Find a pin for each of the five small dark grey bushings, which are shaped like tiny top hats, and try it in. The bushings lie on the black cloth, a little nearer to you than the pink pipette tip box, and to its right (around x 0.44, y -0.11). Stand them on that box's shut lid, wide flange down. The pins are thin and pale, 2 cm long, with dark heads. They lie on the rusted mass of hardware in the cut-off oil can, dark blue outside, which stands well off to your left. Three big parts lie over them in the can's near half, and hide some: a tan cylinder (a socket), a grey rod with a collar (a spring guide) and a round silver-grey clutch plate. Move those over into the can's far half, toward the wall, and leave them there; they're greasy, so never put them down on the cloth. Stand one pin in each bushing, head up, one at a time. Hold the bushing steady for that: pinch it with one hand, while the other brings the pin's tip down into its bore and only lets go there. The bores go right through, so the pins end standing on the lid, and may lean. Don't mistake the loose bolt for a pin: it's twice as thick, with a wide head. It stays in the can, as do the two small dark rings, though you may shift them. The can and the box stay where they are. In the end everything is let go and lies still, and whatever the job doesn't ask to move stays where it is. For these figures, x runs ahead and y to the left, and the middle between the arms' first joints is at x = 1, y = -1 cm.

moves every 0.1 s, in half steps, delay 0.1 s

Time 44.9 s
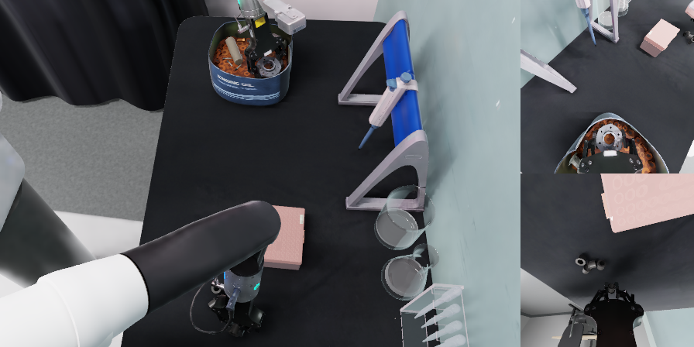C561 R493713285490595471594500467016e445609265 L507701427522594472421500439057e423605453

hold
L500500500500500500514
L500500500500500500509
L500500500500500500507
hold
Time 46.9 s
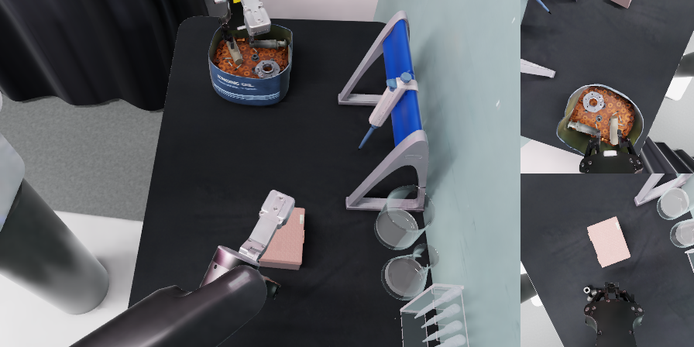C561 R505702307518592533589499455015e434617238 L489691442501600498405501468037e416600456

R524486552548512477490 L488498501502506502500
R522492554548510475490
R522496554548510475490
R520500552546510475490
R522502552544512473490
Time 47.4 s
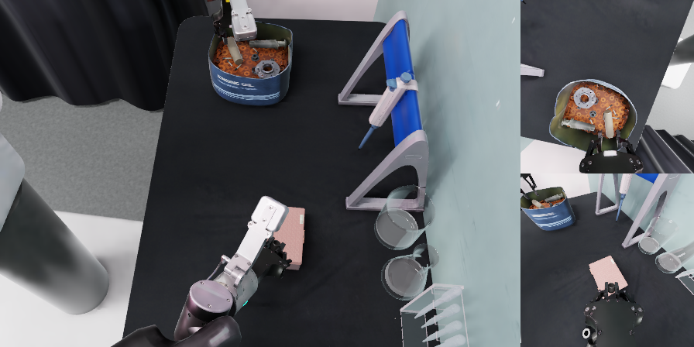C561 R512697322542563566585499447015e425631232 L486691443499600502403500474033e415599457

R522504552544512473490
R520506556544510473490
R521514550536508476490
R519522547527506480490
R517534537515504489490
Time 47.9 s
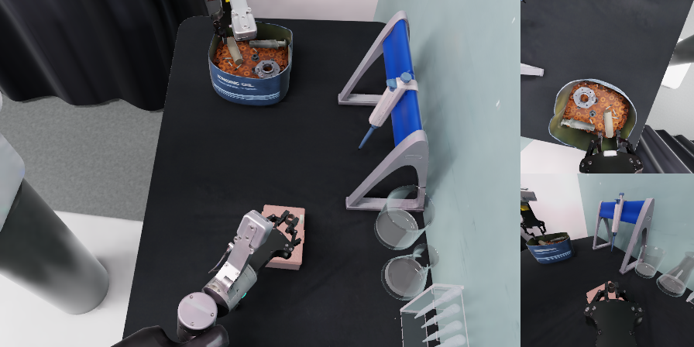C561 R519696334559523577579500439015e422646240 L486691443499600502404500474033e414599457

R516546531506502496490
R509530517
R501512508
hold
hold
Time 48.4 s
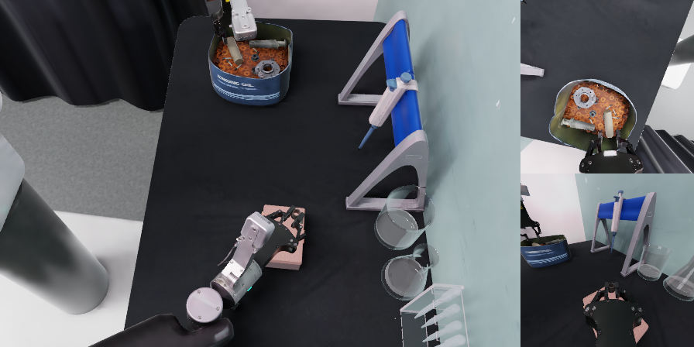C561 R522702339562517577578500437015e423652249 L486691443499600502404500474033e414599457

R498498504
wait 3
R500502502
R500506500
R500508500
R498510498
R498510500
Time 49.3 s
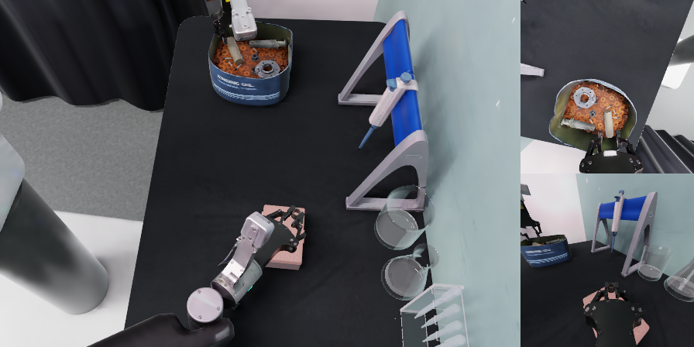C561 R522702339561517577578500438015e423653250 L486691443499600502404500474033e414599457

R498512500
R498512500
R498512500
R500512500
R500510500
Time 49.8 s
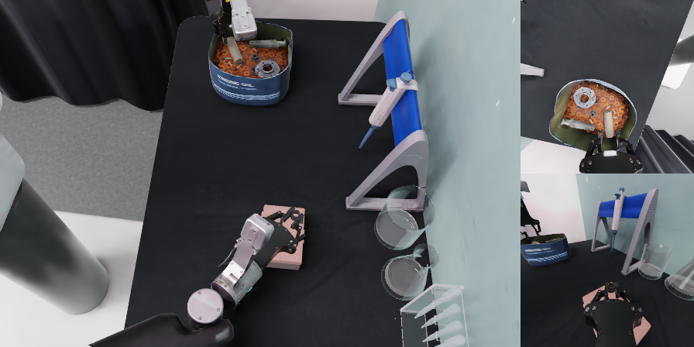C561 R522704339561517577578500438015e423653251 L486691443499600502404500474033e414599457

R498510500
R498512498
R498514498
R500500500500500500490
hold
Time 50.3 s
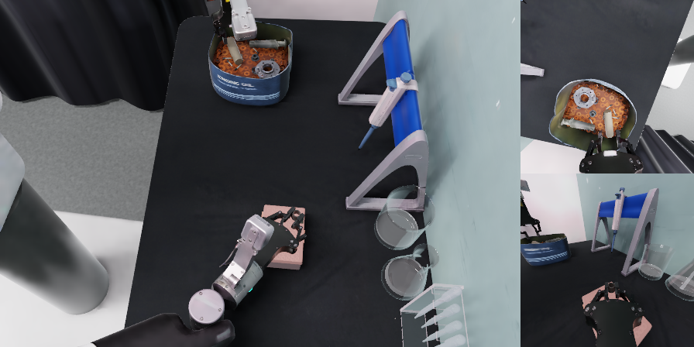C561 R522705340561516578579500438015e423654252 L486691443499600502404500474033e414599457

hold
R502504494
R502504494
R502502496
L524506498500522500500
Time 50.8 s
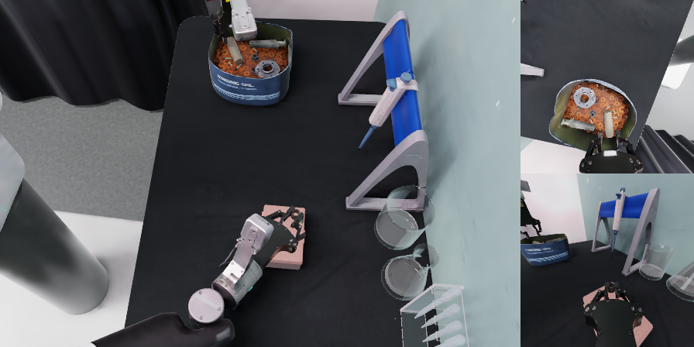C561 R522705340561516578579500438015e423654252 L486691443499600502404500474033e415599457

L550512495498542498500
L563516494498550500500
L562518496498552500500
L538512497500530500500
L512506501502508500500
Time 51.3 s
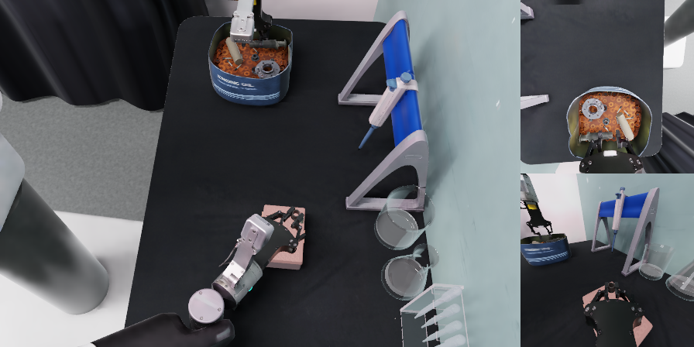C561 R522705340561516578579500438015e423654252 L498693442500600499400501509033e425598452

hold
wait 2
L500508498
L500512494
L500512494
L500512494
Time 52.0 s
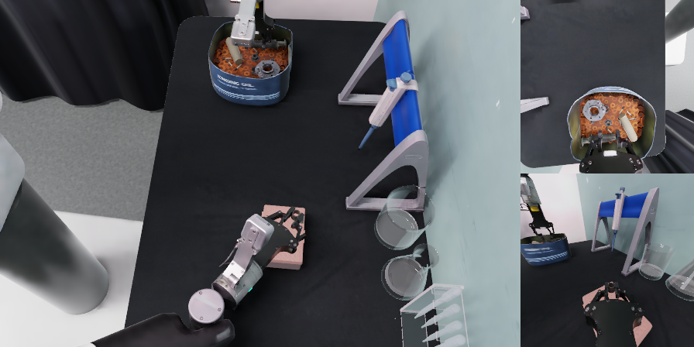C561 R522705340561516577579500438015e423654252 L499695441500600500401501511033e427599450

L500514494
L500514494
L498514496
L498516498
L498514498
